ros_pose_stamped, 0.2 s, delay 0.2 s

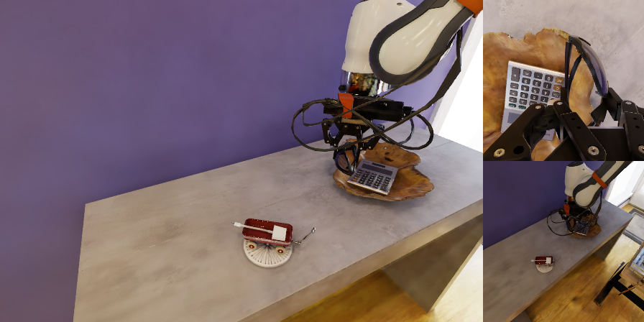R 497 257 104, -2 -1 -100, 81 59 -2, 48. Camera 146 759 453, 74 -41 -54, -50 -86 -3
pose: {position: {x: 0.4965, y: 0.2571, z: 0.1042}, orientation: {x: -0.455, y: -0.891, z: 0.009, w: 0.007}}
gripper: {position: 0.0480}

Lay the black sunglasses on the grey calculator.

pose: {position: {x: 0.4654, y: 0.1975, z: 0.1091}, orientation: {x: -0.450, y: -0.893, z: -0.001, w: 0.003}}
gripper: {position: 0.0082}
